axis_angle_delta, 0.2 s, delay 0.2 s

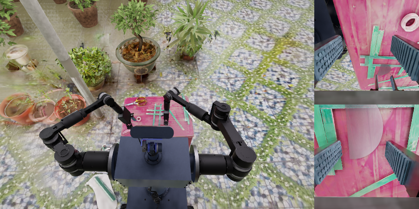R 471 -69 28, 0 -1 -100, 100 -7 0, 62. L 392 188 113, 0 -33 -94, 100 1 0, 68. Camera -198 -40 1317, 54 4 -84, 3 -100 -2

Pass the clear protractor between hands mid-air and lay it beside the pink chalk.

right position: 0.2 0.7 -0.1; rotation: 0.94 0.25 0.25 0.2; gripper: 6.5
left position: 0.0 0.0 0.0; rotation: 0.63 0.22 0.75 0.1; gripper: 7.0
